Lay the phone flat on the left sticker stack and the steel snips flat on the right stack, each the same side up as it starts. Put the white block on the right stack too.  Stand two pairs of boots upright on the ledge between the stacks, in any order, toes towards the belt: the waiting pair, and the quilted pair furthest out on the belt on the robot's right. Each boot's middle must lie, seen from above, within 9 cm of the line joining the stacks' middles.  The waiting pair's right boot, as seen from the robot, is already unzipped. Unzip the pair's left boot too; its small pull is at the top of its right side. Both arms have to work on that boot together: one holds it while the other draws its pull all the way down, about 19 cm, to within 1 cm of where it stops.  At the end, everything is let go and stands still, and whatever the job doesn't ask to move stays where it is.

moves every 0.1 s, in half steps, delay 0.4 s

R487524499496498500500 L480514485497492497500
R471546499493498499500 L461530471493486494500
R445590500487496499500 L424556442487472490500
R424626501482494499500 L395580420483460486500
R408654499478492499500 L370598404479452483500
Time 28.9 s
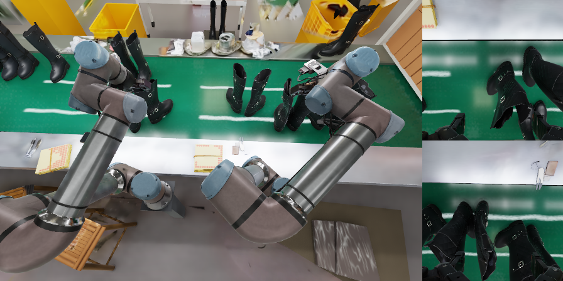C561 R602651388501589545400499505087 L419651398501588547400499505088

R397672499473490499500 L356608395477446482500
R391682500473490499500 L346618397476442480500
R388686499471490498500 L341624402473440479500
R385688498471490498500 L337630417472438477500
R385690498471490498500 L334636431472436477500
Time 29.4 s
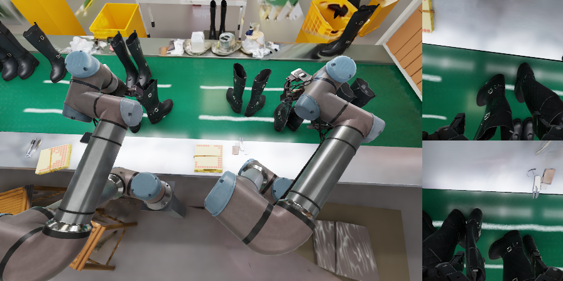C561 R593665388500592539400499503087 L407660389499591541401504490088

R385690496471490498500 L331642449472436477500
R385690496472490497500 L328646466472436477500
R385690496472490497500 L329648488472436477500
R385690496472490497500 L330650505474438476500
R388686494472490497500 L334650525475438478500
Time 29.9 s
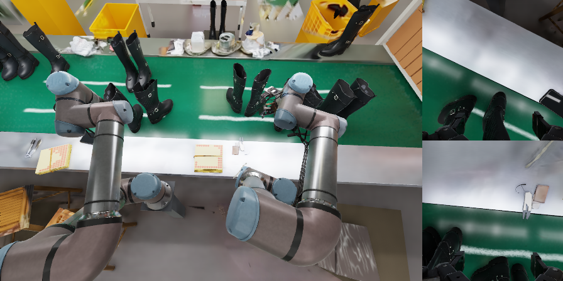C561 R577693388499597524400500497087 L383678376498596528409510459088

R391682495473490499500 L334648540475438478500
R409652496478492499500 L337650552476440480500
R426624495482494499500 L338650558476440480500
R450582496487496499500 L339652562476440480500
R470550496493498499500 L340652564473440479500
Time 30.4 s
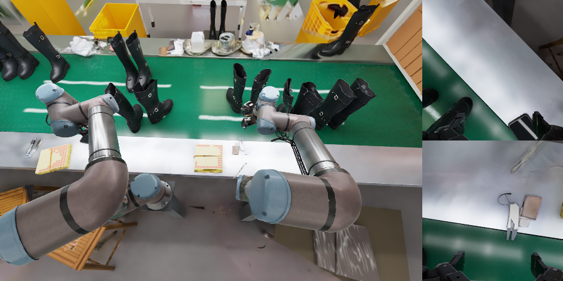C561 R560722388500600510400500492087 L358701375503599514429512430088

R484526498 L345648564476442480500
R491512500 L348644562476444480500
R496506500 L374622551479454483500
L396600541483462486500
L431568528489474490500
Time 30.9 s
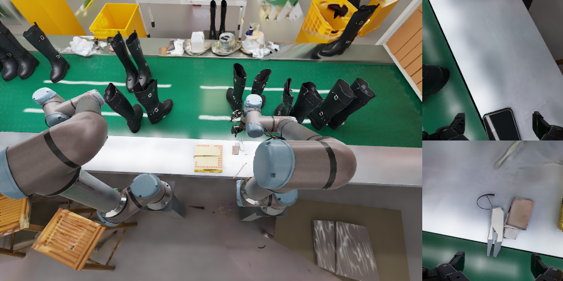C561 R549739387500600501401500489087 L334723384511599503456508411088

L457542517493484494500
L477524508497490497500
L489512505
L495506502
L496502502
